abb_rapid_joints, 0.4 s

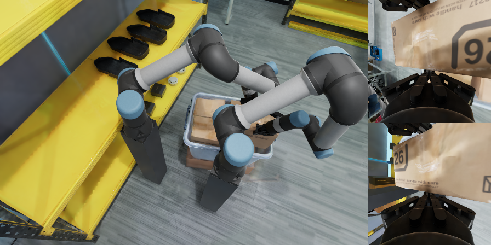R joints -235 -41 116 40 75 110, 298 -327 -32, -1 48 -88, 20 -86 -47, 1. L joints -234 -28 63 32 106 -69, 457 -276 -38, -1 -46 -89, -20 87 -45, 1. Camera -393 -201 1076, 45 21 -87, 43 -90 0
T_ROB_R: MoveAbsJ [-235.0,-40.9,115.6,39.5,74.8,110.3], vmax, fine, tool0;
T_ROB_R: g_MoveTo 1.0;
T_ROB_L: MoveAbsJ [-234.3,-28.3,63.2,32.4,106.0,-68.9], vmax, fine, tool0;
T_ROB_L: g_MoveTo 1.3;

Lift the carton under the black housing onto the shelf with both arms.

T_ROB_R: MoveAbsJ [-235.0,-44.0,116.4,41.7,74.3,110.2], vmax, fine, tool0;
T_ROB_R: g_MoveTo 0.0;
T_ROB_L: MoveAbsJ [-234.3,-30.3,63.2,34.7,106.7,-68.8], vmax, fine, tool0;
T_ROB_L: g_MoveTo 0.1;
